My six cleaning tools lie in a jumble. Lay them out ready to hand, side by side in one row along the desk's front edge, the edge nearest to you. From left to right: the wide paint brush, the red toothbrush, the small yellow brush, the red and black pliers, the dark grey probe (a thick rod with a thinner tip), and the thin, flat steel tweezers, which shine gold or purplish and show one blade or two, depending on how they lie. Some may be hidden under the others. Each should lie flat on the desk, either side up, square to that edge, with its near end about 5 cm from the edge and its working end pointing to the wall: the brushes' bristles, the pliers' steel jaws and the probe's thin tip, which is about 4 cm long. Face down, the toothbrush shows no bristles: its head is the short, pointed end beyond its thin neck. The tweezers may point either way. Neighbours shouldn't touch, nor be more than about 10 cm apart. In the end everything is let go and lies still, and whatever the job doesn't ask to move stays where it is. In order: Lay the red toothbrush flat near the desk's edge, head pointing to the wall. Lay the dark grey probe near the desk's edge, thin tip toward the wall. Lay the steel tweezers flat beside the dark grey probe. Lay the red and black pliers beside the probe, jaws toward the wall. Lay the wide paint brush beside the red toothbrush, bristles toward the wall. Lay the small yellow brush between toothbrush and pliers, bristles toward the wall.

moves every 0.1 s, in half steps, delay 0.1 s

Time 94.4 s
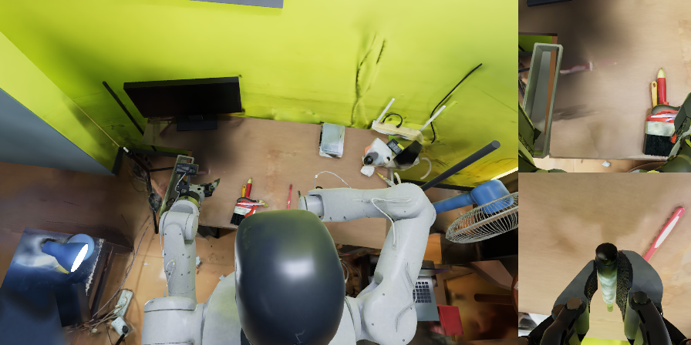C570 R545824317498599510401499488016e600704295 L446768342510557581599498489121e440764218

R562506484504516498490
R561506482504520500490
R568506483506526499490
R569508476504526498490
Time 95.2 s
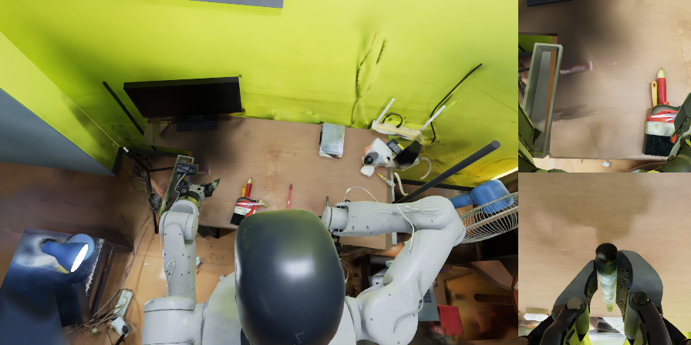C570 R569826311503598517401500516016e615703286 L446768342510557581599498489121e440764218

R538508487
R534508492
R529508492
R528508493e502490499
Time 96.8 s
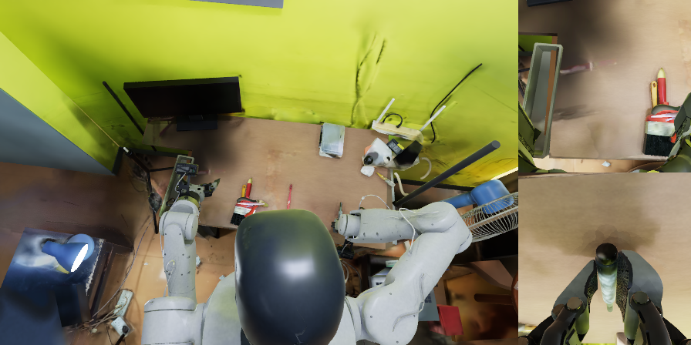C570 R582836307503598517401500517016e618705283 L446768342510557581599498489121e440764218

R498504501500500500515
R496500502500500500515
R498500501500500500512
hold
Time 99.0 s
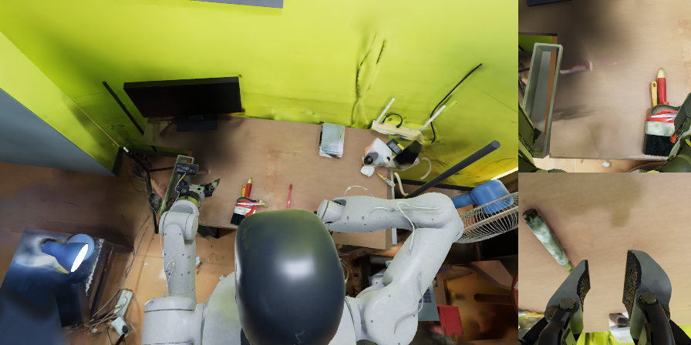C570 R558820313503599512408498539030e611701290 L446768342510557581599498489121e440764218

R448500513497512504500
R447500511499512503505e455500525
R439500513497520504505e446500530
R427496519497520504500
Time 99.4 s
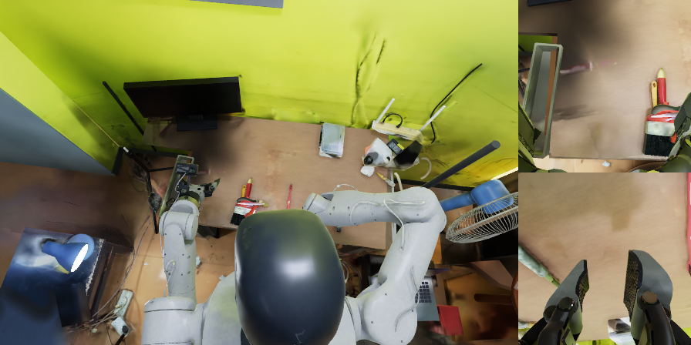C570 R546820315502600509414497552034e602704294 L446768342510557581599498489121e440764218

R449498515499514503500
R448500513498516505500
R438502514496524506500
R430498518498522505500e448508517
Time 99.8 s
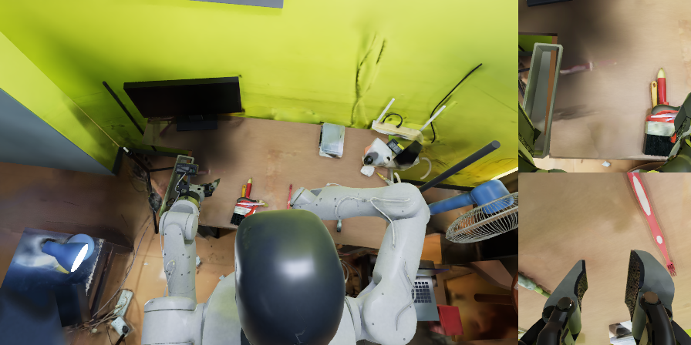C570 R535820318500600507424496564034e594706298 L446768342510557581599498489121e440764218

R429498516499526507500e449510515
R429498519499530507500
R450500512498520505500
R452500511499522507500
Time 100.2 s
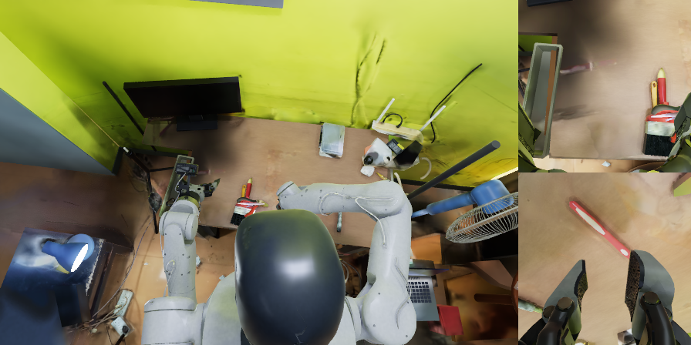C570 R522819321497600505437494577034e585709300 L446768342510557581599498489121e440764218

R446500512497534508500
R441500512498536510500
R446500512500536509500
R455500509500536509500
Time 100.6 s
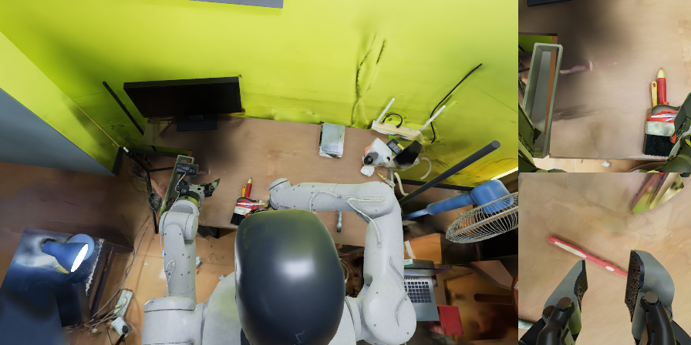C570 R511819324492600506460491591034e580713300 L446768342510557581599498489121e440764218

R456500507499536512500
R463500507500534509500e494532492
R468500507502530508500e494530492
R470502502499522507500
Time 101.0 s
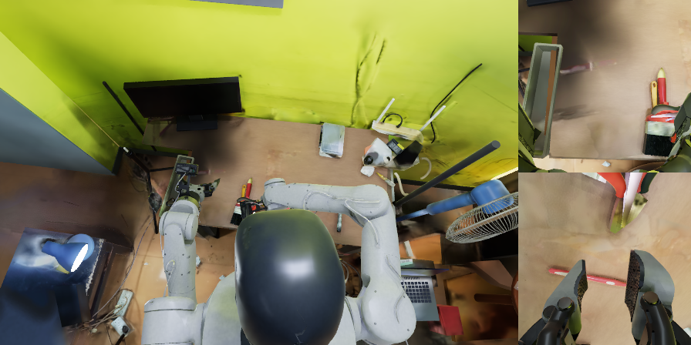C570 R503819326487599510485488598034e577718299 L446768342510557581599498489121e440764218

R474502502500516504500
R473500505501508502500
R475500504
R476498506
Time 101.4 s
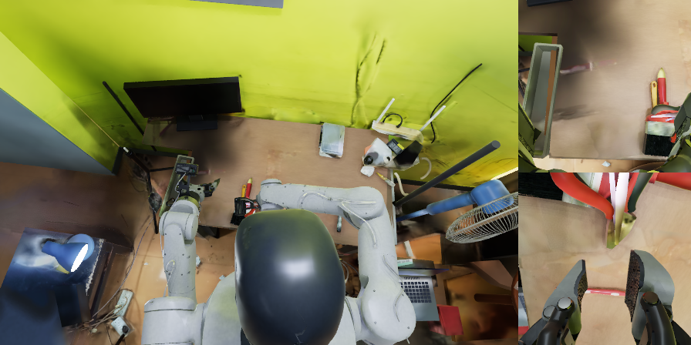C570 R498819327486598510492488599034e574720299 L446768342510557581599498489121e440764218

R478498505
R479500504
R481500503
R483500502
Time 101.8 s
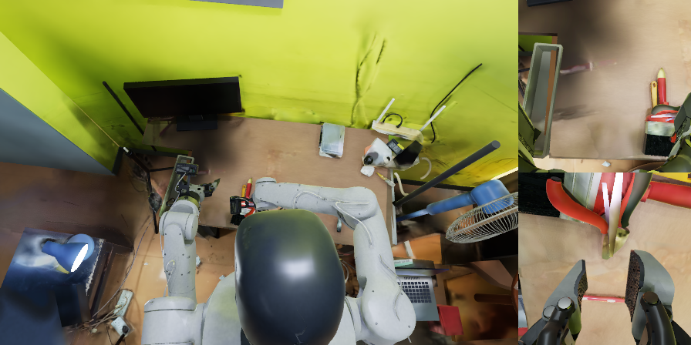C570 R494819328486598511492488599034e570721299 L446768342510557581599498489121e440764218

R486500503
R487500502
R486500503
R487500502
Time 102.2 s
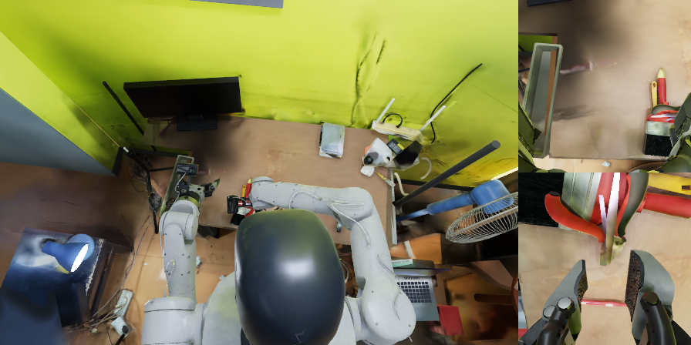C570 R492819329486598511492488599034e567721299 L446768342510557581599498489121e440764218

R494500501
hold
hold
hold
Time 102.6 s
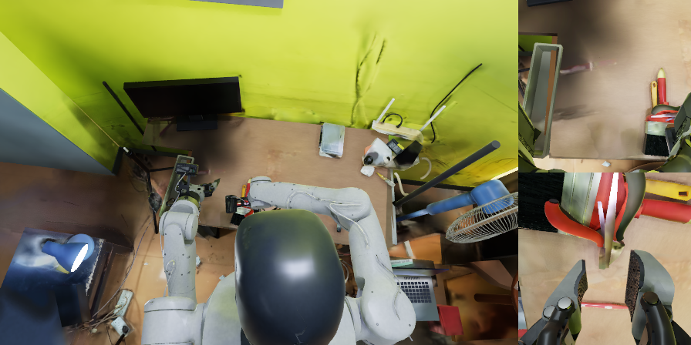C570 R491819329486598511492488599034e567721299 L446768342510557581599498489121e440764218

R515512503496500500489
R532524506492500502489
R539544511494502501494
R539556511495502498500
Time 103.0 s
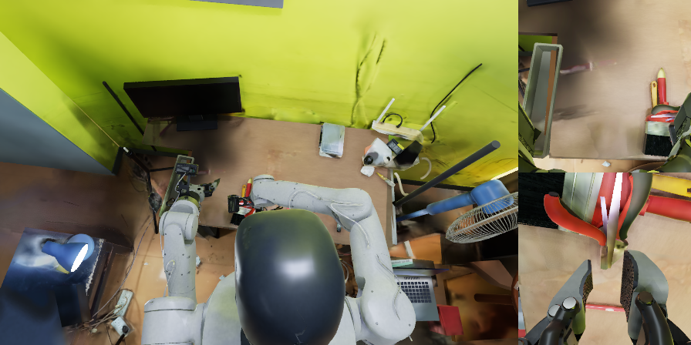C570 R495823330485599507492492599024e568723298 L446768342510557581599498489121e440764218

R524538503
R510524502
R499524503
R501522502
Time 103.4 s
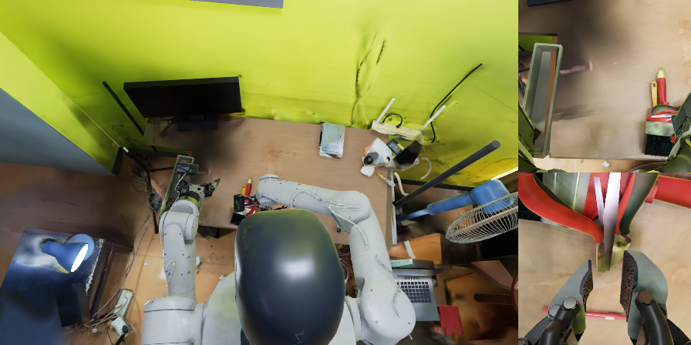C570 R497830331485599505492494599024e567726297 L446768342510557581599498489121e440764218

R502516499
R500508500500500500477
R502504499500500500477
R500500500500498500489
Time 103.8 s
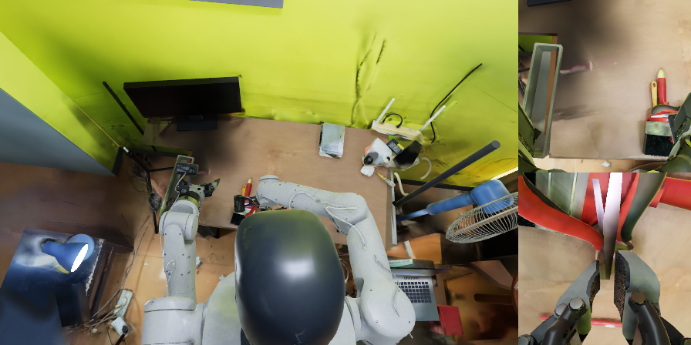C570 R497832331486599505492494600005e566727296 L446768342510557581599498489121e440764218

hold
hold
hold
R502494499
R502486499
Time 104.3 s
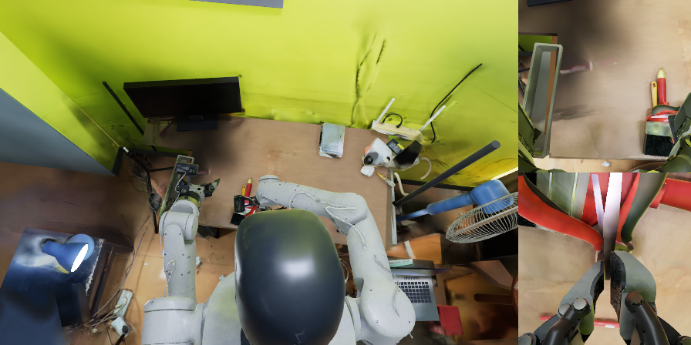C570 R497831330485599505491494599005e566726297 L446768342510557581599498489121e440764218

R501474502
R503464505
R501460506e522492504
R501462506e521494502
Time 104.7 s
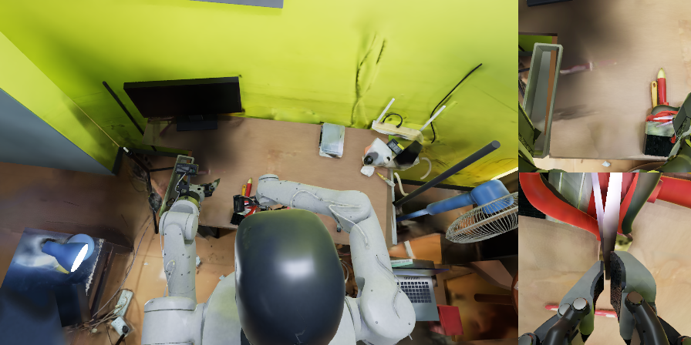C570 R498825331486599505491494599005e568725297 L446768342510557581599498489121e440764218

R499480503
R501492502
R503498501
hold
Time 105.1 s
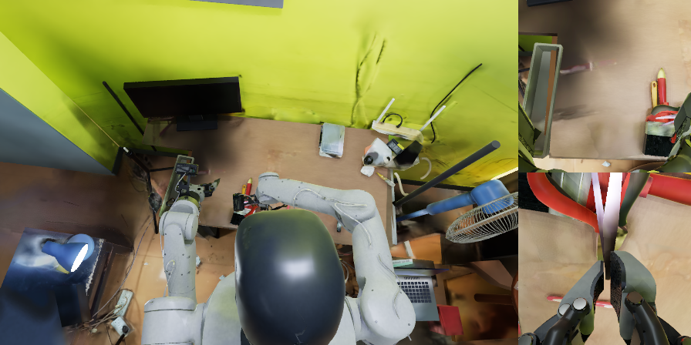C570 R497823330486599505491494599005e571724298 L446768342510557581599498489121e440764218

R502498504
R502498504
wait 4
R524500499500498500496
R550502497500494500496
R572506499499488498496
R579506496499484498496
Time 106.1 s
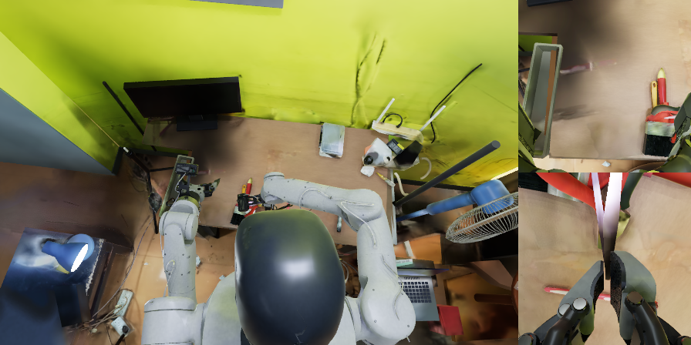C570 R505823330485599504486494599005e577723298 L446768342510557581599498489121e440764218

R580506497499484498496
R555504497499490498496
R555504497499486498496e542500490
R562504493500476500496e549498486
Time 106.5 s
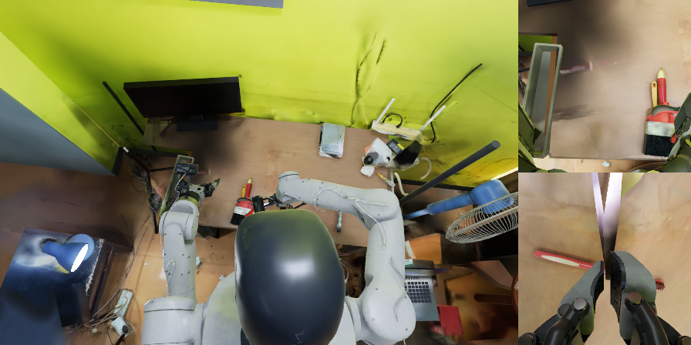C570 R518823329486599502474494597005e587720297 L446768342510557581599498489121e440764218

R576508495497478499496
R555506494497486499496
R555504499499486498496
R566504493499478498496
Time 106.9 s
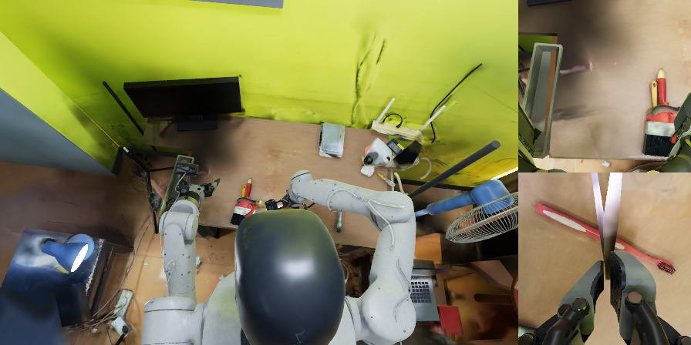C570 R529824329485599499461495592005e596719294 L446768342510557581599498489121e440764218

R579506496499478498496
R555504494499486498496
R555504494499486498496
R563504492497478499496
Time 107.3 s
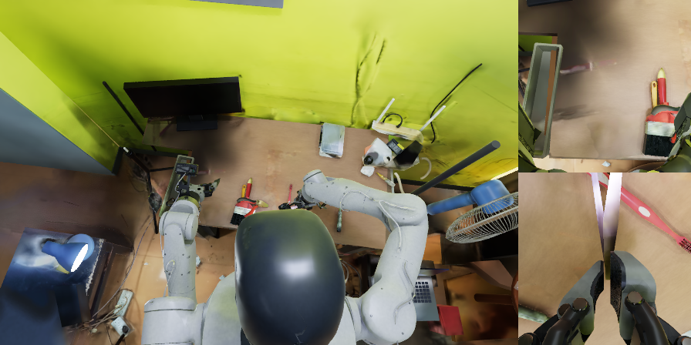C570 R541825328486599497448495585005e603716292 L446768342510557581599498489121e440764218

R580506495498478496496
R557504498499486498496e513470500
R556504496499484498496e510466502
R568502497500474496496
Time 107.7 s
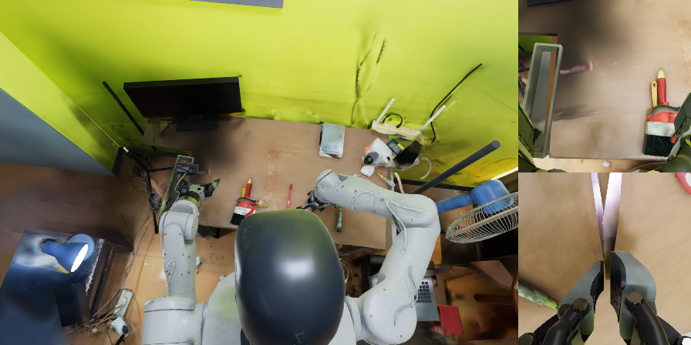C570 R554826327487599495436496577005e607712290 L446768342510557581599498489121e440764218

R574504496500476496496
R576504495498472496496
R577504497498468496496
R556504500501480497497
